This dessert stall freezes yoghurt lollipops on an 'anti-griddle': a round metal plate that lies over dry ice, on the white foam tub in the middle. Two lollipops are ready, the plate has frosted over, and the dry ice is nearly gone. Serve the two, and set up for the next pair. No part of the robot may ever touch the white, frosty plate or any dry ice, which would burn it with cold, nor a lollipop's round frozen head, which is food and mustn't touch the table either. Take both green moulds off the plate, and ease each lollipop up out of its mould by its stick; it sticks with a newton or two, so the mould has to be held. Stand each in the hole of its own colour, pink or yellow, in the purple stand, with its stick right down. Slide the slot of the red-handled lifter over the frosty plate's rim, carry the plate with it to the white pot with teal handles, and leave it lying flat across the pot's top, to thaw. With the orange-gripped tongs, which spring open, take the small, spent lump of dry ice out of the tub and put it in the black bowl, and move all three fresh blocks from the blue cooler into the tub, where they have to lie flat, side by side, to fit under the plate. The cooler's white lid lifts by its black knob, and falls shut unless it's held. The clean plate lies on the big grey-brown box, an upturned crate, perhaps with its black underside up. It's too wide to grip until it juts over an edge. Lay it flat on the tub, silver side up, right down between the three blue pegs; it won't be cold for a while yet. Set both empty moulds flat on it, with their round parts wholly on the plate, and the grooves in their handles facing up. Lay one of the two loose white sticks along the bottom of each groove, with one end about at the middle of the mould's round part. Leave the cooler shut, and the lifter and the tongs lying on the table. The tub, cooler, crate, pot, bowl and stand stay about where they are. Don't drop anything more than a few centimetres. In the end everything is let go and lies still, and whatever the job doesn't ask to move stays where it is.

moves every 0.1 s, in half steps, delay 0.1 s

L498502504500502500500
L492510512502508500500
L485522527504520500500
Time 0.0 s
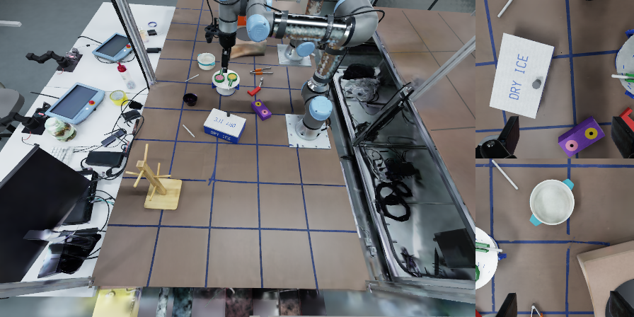C562 R485665583494600499500501600088 L491666465496600496509504599088

L475536545508532500500
L468552563512546500500
L463566581516560499500
L457580599518572499500
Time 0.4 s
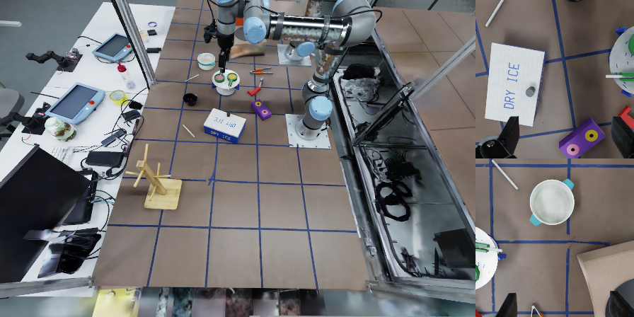C562 R485665583494600499500501600088 L488670470496600499521502598088

L456590615520582501500
L456600629524590503500
L458608639526596505500
L465612649526600509500
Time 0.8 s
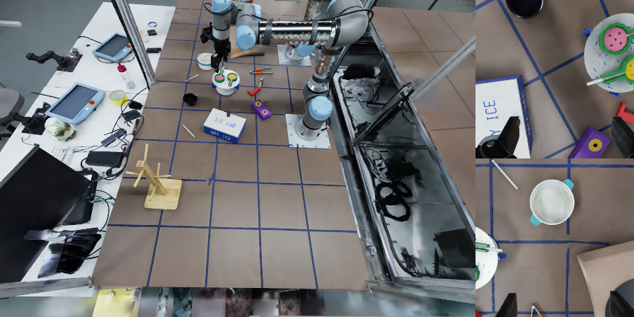C562 R485665583494600499500501600088 L483680483497600509551494586088

L471616655528604511500
L479616657528604513500
L487616657531604515500
L495612654531600517500
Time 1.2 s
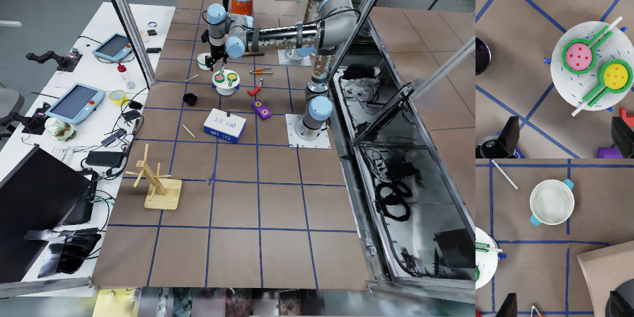C562 R485665583494600499500501600088 L479693501500598521582488556088

L501606648531596519500
L508600638529590519500
L512590626527582519500
L516580612525574519500
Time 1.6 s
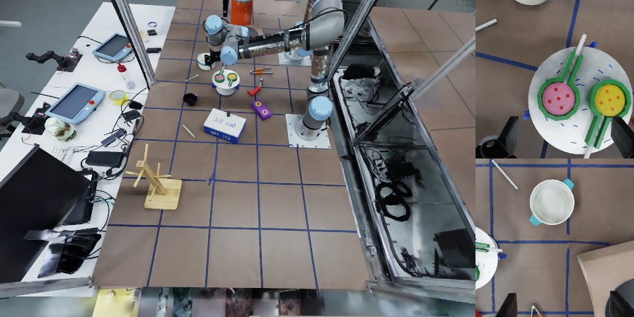C562 R485665583494600499500501600088 L479706518503595532598490517088

L517568595521562517500
L517556578516550513500
L512542556512536510500
L509528536508524506500
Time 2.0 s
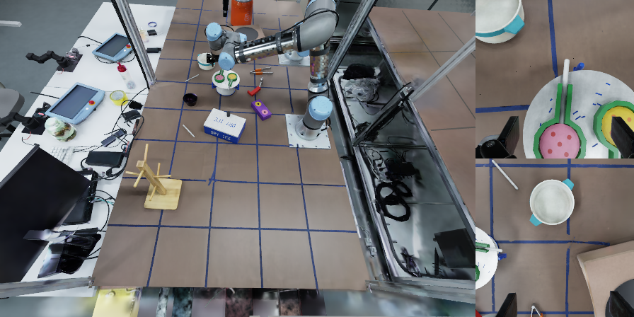C562 R485665583494600499500501600088 L480714530507592539599497490088

L505516522506514504500
L502508512502508502500
L502504506
L502502504
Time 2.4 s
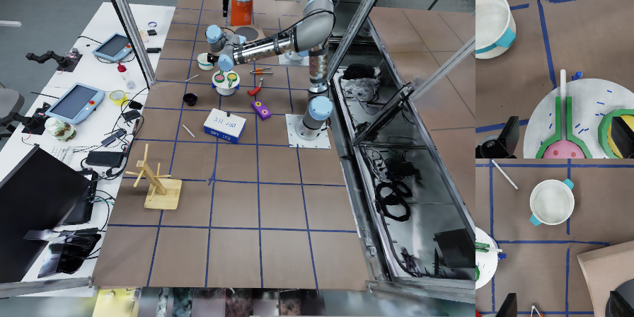C562 R485665583494600499500501600088 L481717534508591541598500482088

hold
hold
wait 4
L500510502500498500460
L500518506502498500460
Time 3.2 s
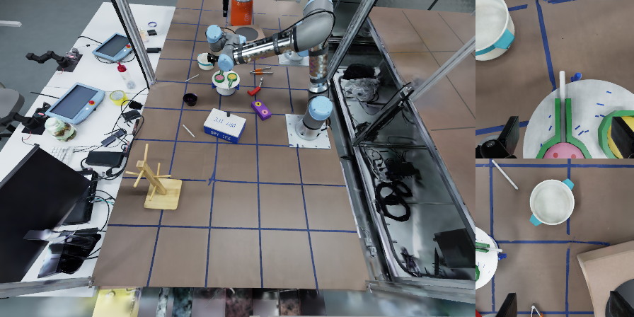C562 R485665583494600499500501600088 L481717534508591541598500481088

L502528510502498500460
L504536512
L504540514500500500460
L504538512500500500476
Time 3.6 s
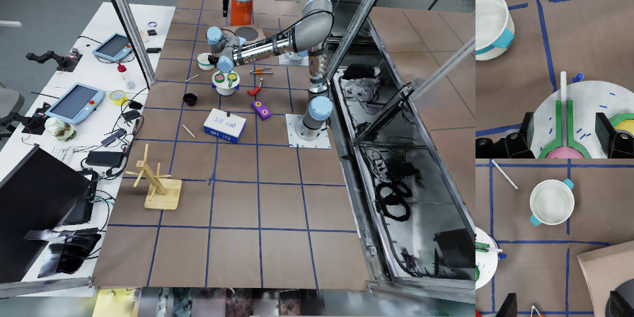C562 R485665583494600499500501600088 L481720535508591542598500482055

L504534510500500500490
L502530508500500500491
L502526508
L502522508
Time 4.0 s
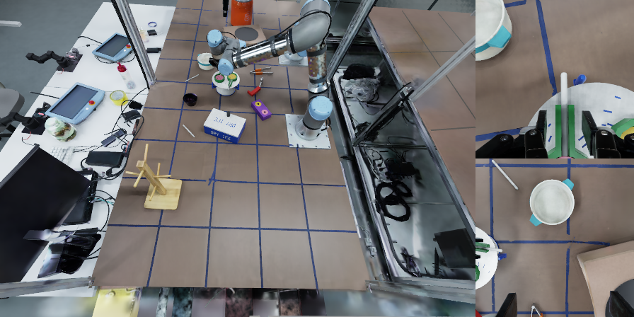C562 R485665583494600499500501600088 L482724536508591542598500482038

L502516506
L502512504
L502506502500500500462
L502504500500500500462
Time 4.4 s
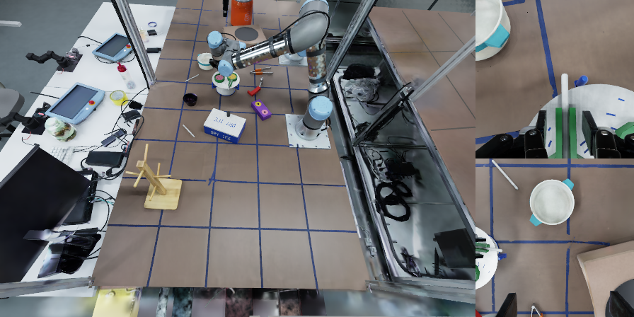C562 R485665583494600499500501600088 L482726537508591542598500481038

L502502500500500500462
hold
L502502500500500500472
L500502500500500500480
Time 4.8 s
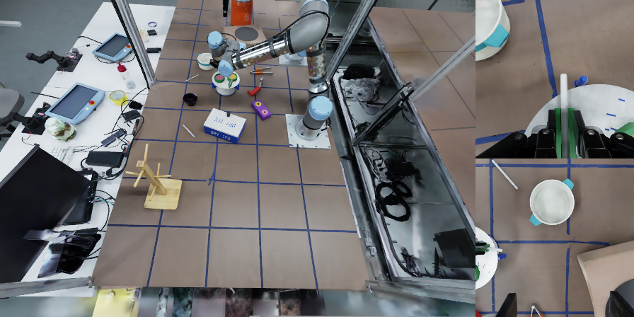C562 R485665583494600499500501600088 L482726537508591542598500481020

L502490500500500500481
L502478500500500500481
L502466500
L500454500
L498446500
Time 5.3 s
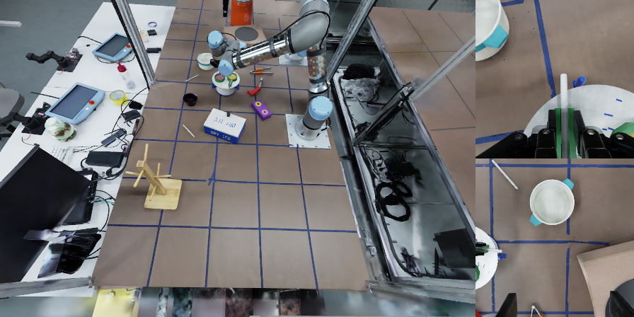C562 R485665583494600499500501600088 L482725537508591542598500481020

L498458500
L498468500
L498480500
L498486500
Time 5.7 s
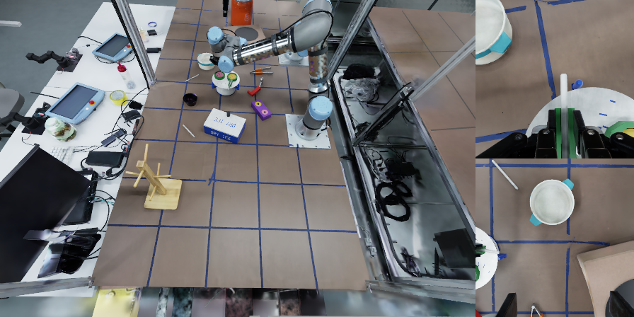C562 R485665583494600499500501600088 L482720537508591542598500481020

L498490500
L498492500
L498494500
hold
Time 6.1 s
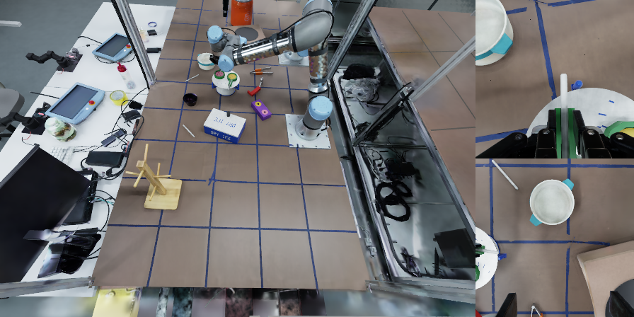C562 R485665583494600499500501600088 L482719537508591542598500481020

hold
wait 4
L492502500
L470502499
L436504496
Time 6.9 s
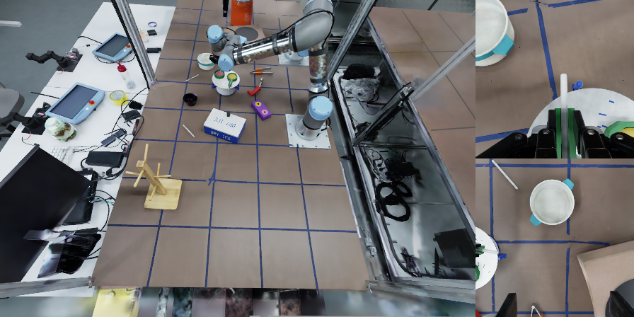C562 R485665583494600499500501600088 L482718537507591542598500481020

L396508491500502498490
L357512487500504498490
L325518480498506498490
L303526470498506500490
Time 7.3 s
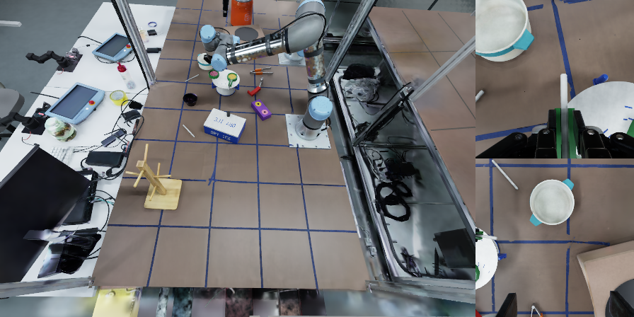C562 R485665583494600499500501600088 L471719536508591542598500481020

L289536461500506500490
L286546451500506500490
L290554441500508500490
L304562436500508500490
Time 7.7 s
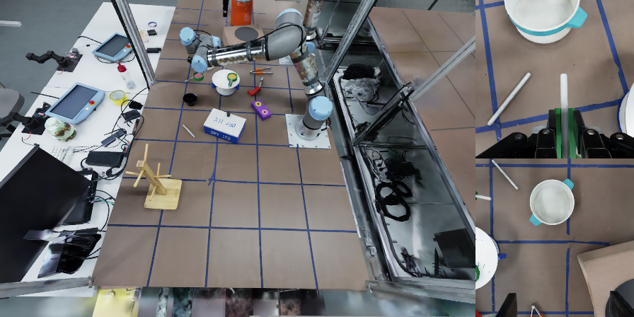C562 R485665583494600499500501600088 L446722532509591541598500478020

L324566432500508498490
L348568433500506498490
L374564436
L402556445500504500490
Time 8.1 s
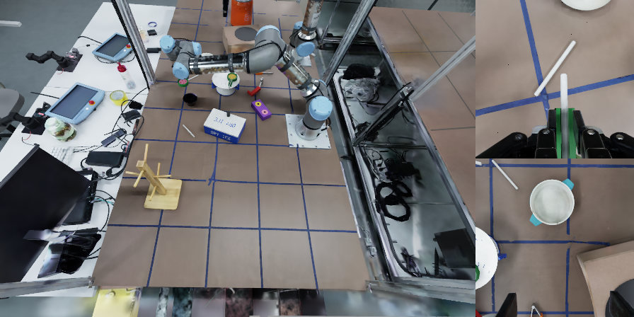C562 R485665583494600499500501600088 L424729525510591541597500475020

L431544458
L457532471
L475522483
L488514490
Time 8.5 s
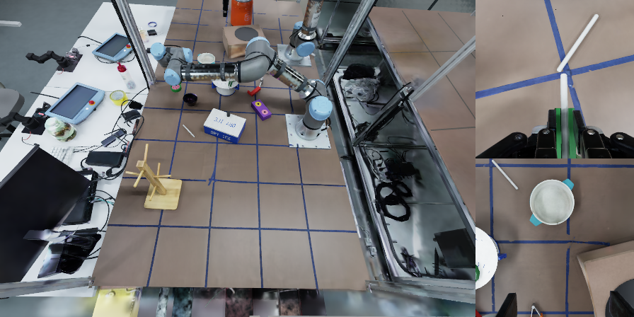C562 R485665583494600499500501600088 L414734519510591541597500474020

L496510496
L498506498
L500506500
L500504500
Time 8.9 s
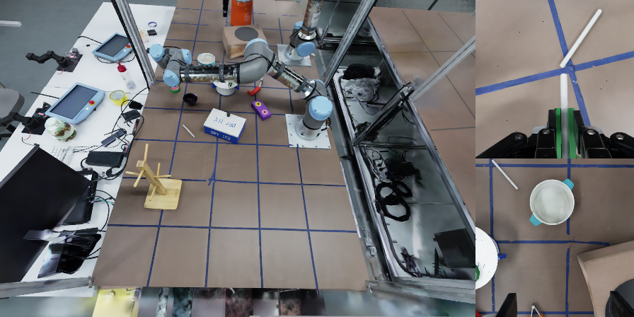C562 R485665583494600499500501600088 L413735518510591541597500474020

hold
hold
hold
hold
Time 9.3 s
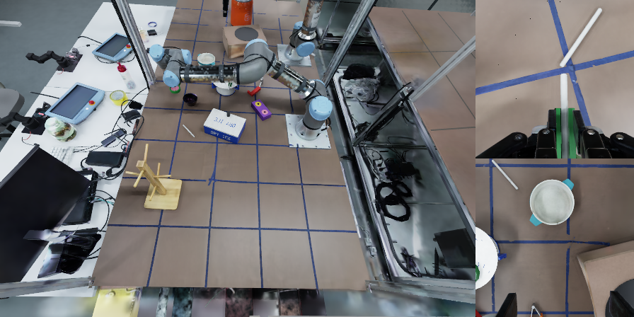C562 R485665583494600499500501600088 L413735518511591541597500474020

hold
R492504496498498500500
R471516485494490502500
R439534466488480504500
R400556445482466509500
R363580422476452513500
R331602401471438519500
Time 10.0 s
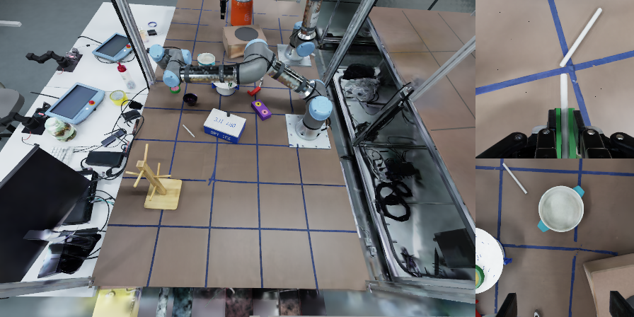C562 R479668580493600494492505600088 L413736518511591541597500474020

R308626384465426523500
R347602405471440521500
R341616395469434525500
R336630387467428531500
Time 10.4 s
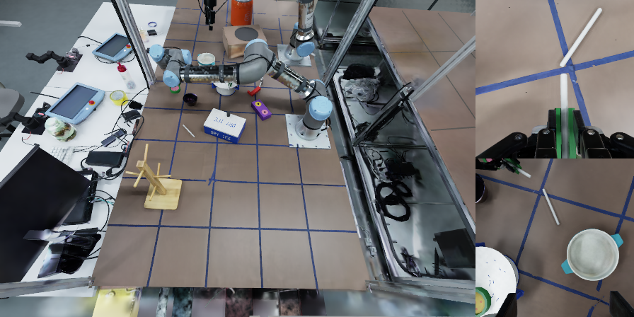C562 R459681568489597479466516593088 L413736518511591541597500474020

R326652374463420539500
R361626398471434533500
R364636392469432539500
R374644392469430543500
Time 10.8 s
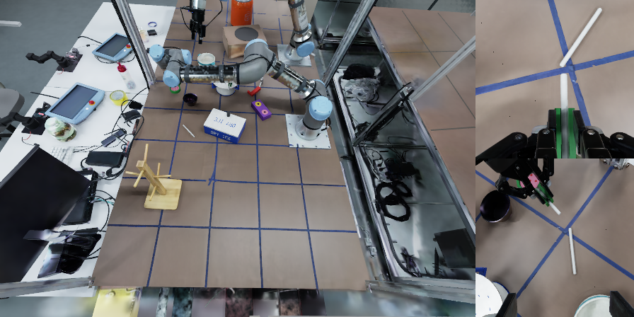C562 R440697555485591462438521576088 L413736518511591541597500474020

R378654388468426549500
R388660388468426553500
R407654395470430555500
R427640408474440551500
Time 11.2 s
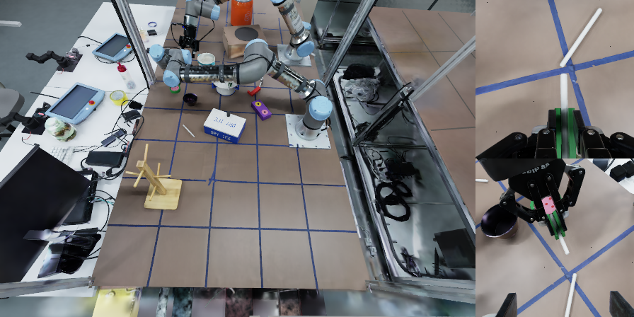C562 R425715543482582446416516551088 L413735518511591541597500474020

R448616426477450543500
R464586445485464533500
R479556465491476520500
R489532478494486512500
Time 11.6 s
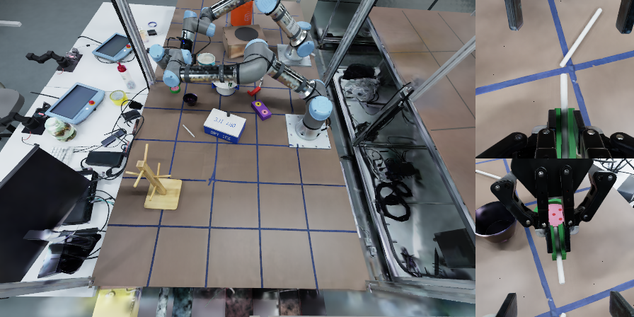C562 R417729534481573434405503531088 L413735518511591541597500474020

R496518486496492506500
R498508490
R500504494
R500502496
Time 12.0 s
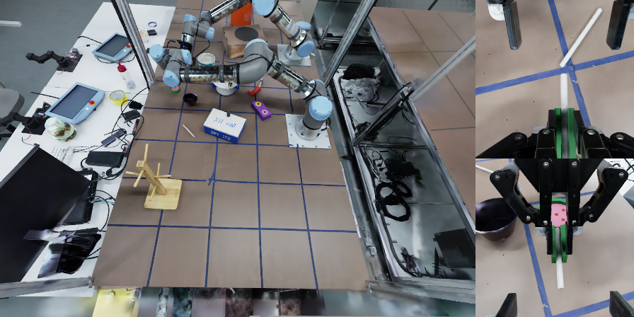C562 R416732532481571432404500527088 L413735518511591541597500474020

R500502496
hold
hold
hold
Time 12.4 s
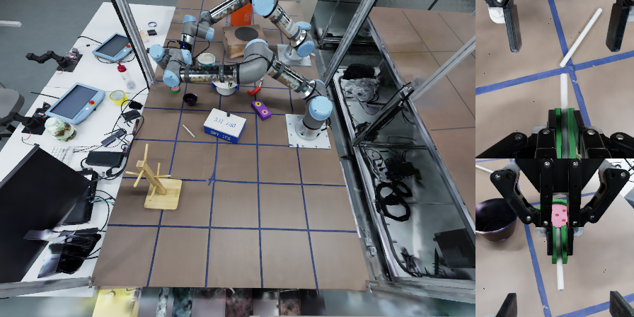C562 R416732531482570431403500526088 L413735518511591541597500474020

hold
hold
hold
R500512500500500500460 L500512500
R500522498500500500460 L500522500
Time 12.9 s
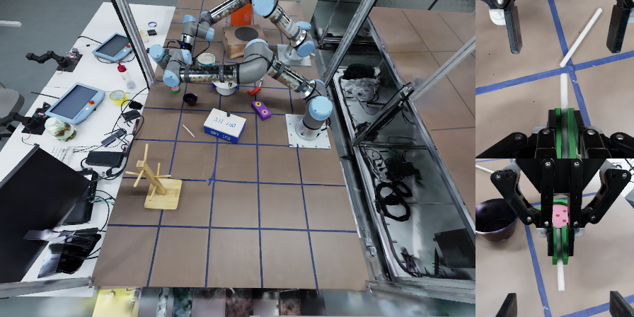C562 R416732531482570431403500526088 L413735518511591541597500474020

R500534498500500500460 L500534500
R500544496 L502542500
R500548496500500500460 L502548500
R500546496500500500465 L502546500
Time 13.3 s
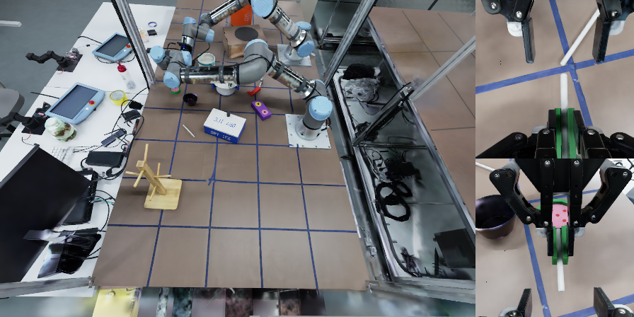C562 R416735531481570431403500526055 L413738518510591541597501474020

R498546492500500500478 L502546500
R498544490500500500478 L502544500
R498536490500500500485 L502536500
R496530486500500500495 L500526500
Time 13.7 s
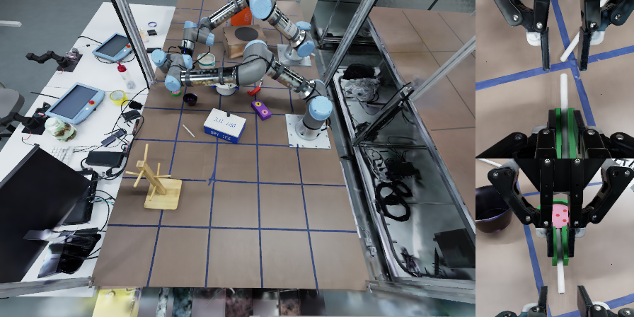C562 R416741530481570431403500526029 L413743518510591541597501474020

R495526484 L500518500
R495522482 L500512500
R495522482 L500508500
R495520482 L500506500
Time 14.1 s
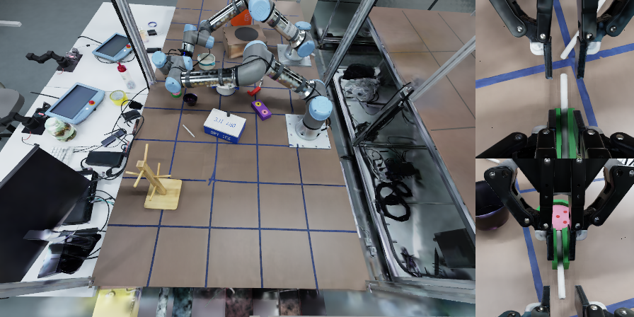C562 R415744528481570431403500526027 L413745518511591541597500474020

R495518484 L500504500
R496516486
R496516486
R498512488
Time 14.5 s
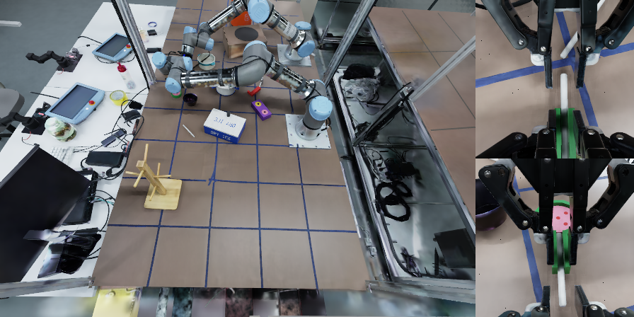C562 R415746526481570431403500526027 L413746518511591541597500474020

R498510492
R500506496
R500504498500500500474
R500502500500500500474
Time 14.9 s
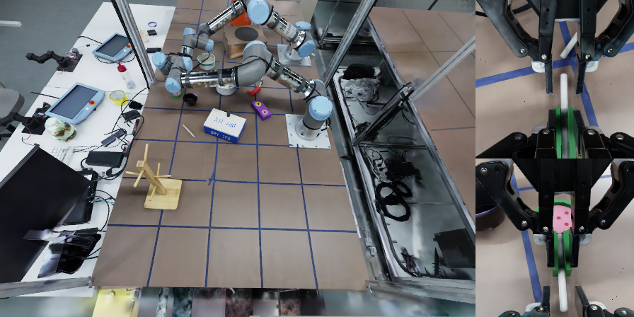C562 R415747525481570431403500526027 L413746518511591541597500474020

R500500500500500500474
hold
R500500500500500500484
R500500500500500500494
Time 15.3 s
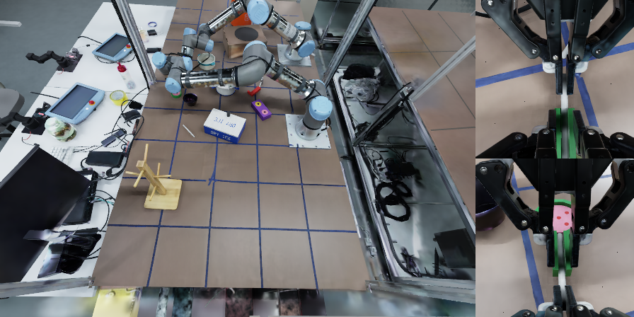C562 R415748525481570431403500526007 L413746518511591541597500474020

R500496500500500500494
R500494500498500500494
R500490500
R500488500
R500486500496500500494
R500484500
R498482500494500502494
R498482502
R498482502
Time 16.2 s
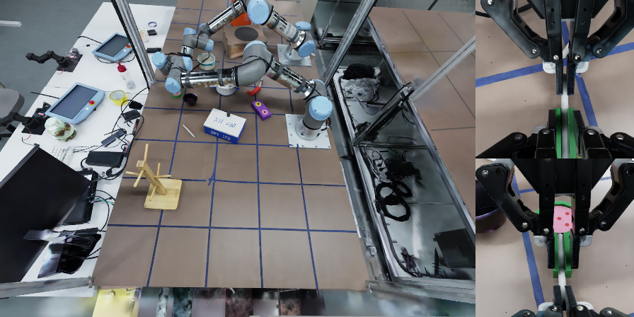C562 R415747525482569430403500526007 L413745518511591541597500474020

R498482502
R498482502496500502494
R498482502
R498482502
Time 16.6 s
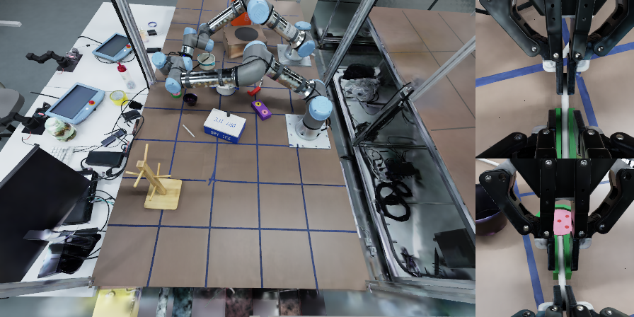C562 R415746525481568430403500526007 L413745518511591541597500474020

R498482502496500502494
R498482502
R498482502496500502494
R498482502
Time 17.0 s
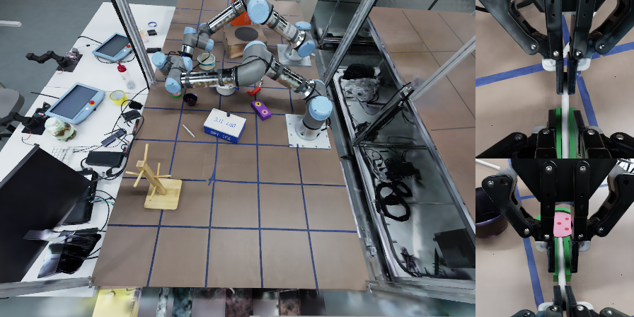C562 R415745525481568429403500526007 L413745518511591541597500474020

R498484504
R498488504
R498488504
R500490504
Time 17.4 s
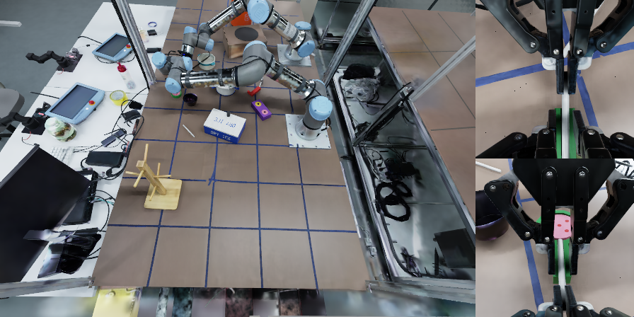C562 R415744524481567428403500525007 L413745518511591541597500474020

R498492504
R498492504
R498496504
R498498504
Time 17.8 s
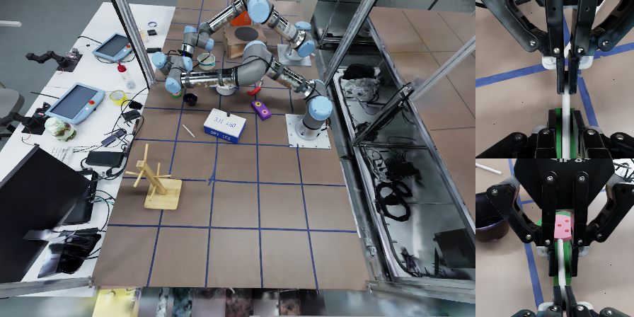C562 R415743525481567428403499525007 L413745518511591541597500474020

hold
hold
hold
hold
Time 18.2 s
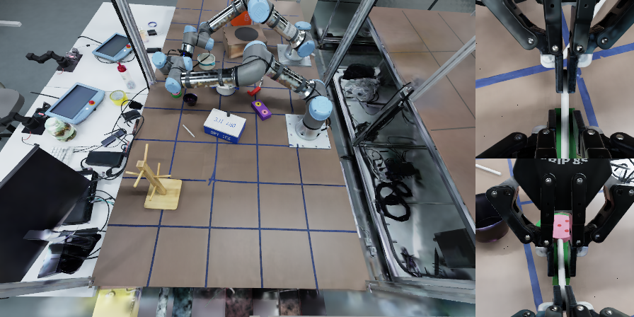C562 R414743525480566428403499526007 L413745518511591541597500474020

hold
L502506498
L502510498
L500514498
L500514500
L500512500
L500510500
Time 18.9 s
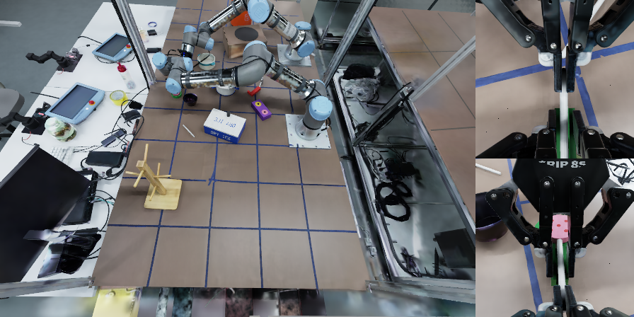C562 R414743525480567428403499526007 L413746518511591541597500474020

L500510500500500498514
L500508498500500498510
L500508500500500498510
L500504500500500500510
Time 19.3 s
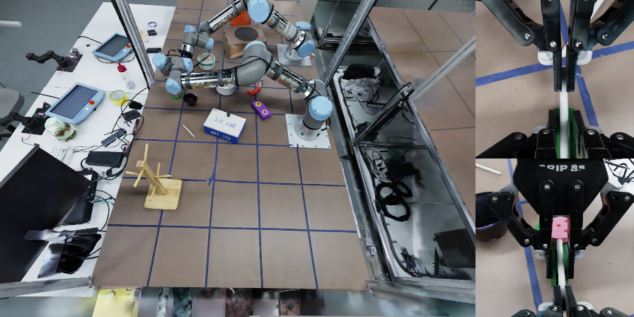C562 R414743525480567428403499526007 L413747518511591541597500474020

R500502494496500500494 L500502500506500498510
R500504488492500500494 L500498500512500498500
R497504484490500500494 L500492500526500493500
R497504482488500502494 L500486500538500489500
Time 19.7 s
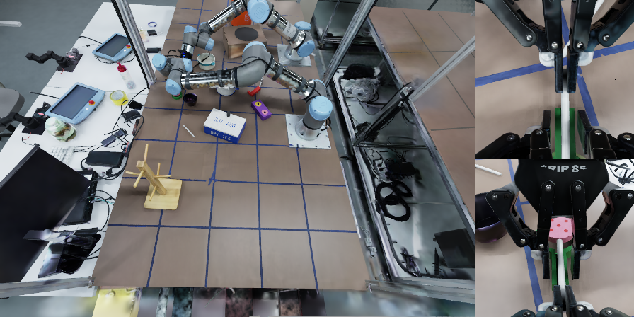C562 R414743525480566427403500526007 L413747518511590542597500474030

R498502486490500502494 L500482500546500487500
R498502490494500502494 L498478498552500486500
R498500496 L498478498546500489500
L498482498540500491500
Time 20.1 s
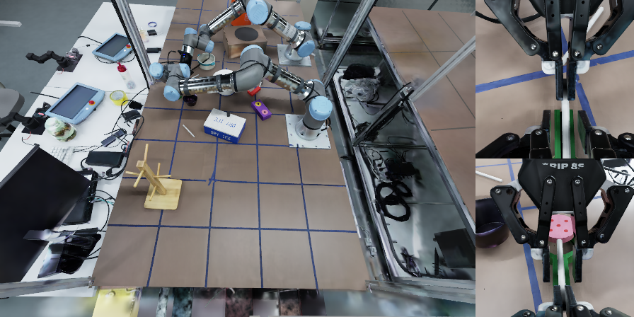C562 R414744523480563425403500526007 L413745518516580557596499474030

L498486498528500493500
L498492500518500495500
L500494500510500498470
L500498500504500500470
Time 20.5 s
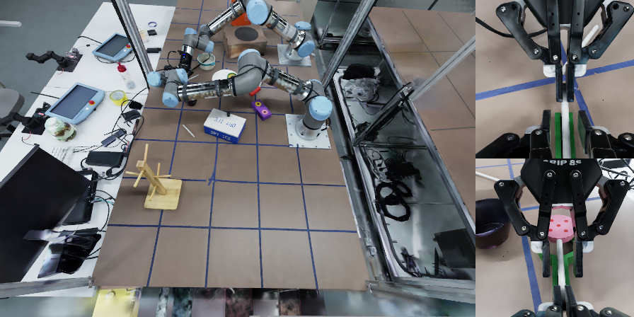C562 R414744523480562424403500526007 L413744518519572567596500474030

L500498500502500500470
hold
L500500500500500500479
L500500500500500500494
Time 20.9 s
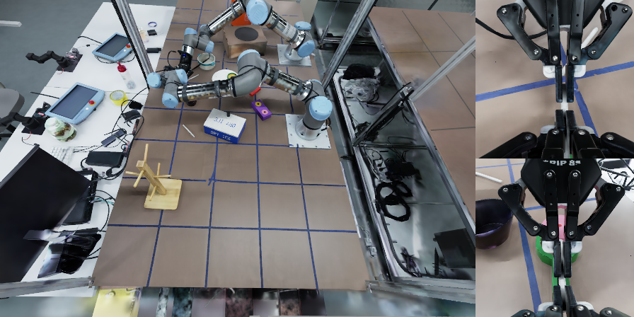C562 R414743523480562424403500526007 L413744518519571568596500474007

R500500500500500498520 L500500500500500500494
R500500500500500498520 L500500500500500500494
R500500500500500498520
R500502500500500500520
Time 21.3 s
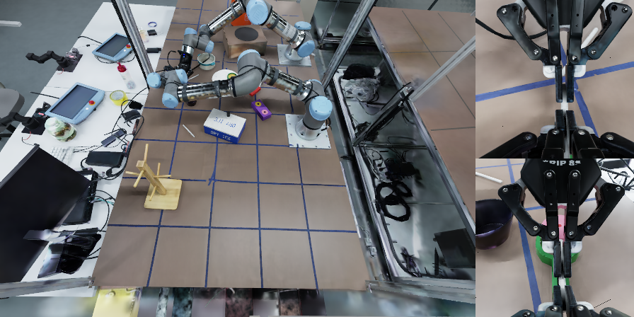C562 R414743523480562424403500526010 L413743518519571568596500474007

R502494510500500500513
R505486518
R509478528
R509470532
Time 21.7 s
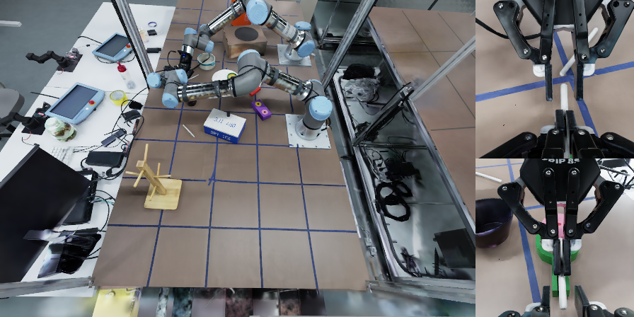C562 R414743523480562424403501526027 L413743518519571568596500474007

R509466534
R509468532
R507474526
R507474526 L500490500
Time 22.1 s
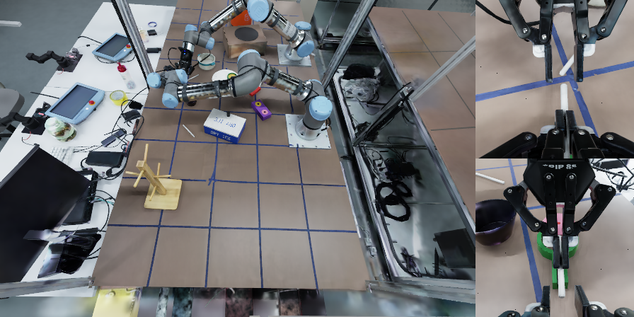C562 R415740527480562424403501526027 L413744518519571568596500474007

R509472528 L500480500
R509468532 L500470500
R509468532 L500464500
R507474524 L498464500
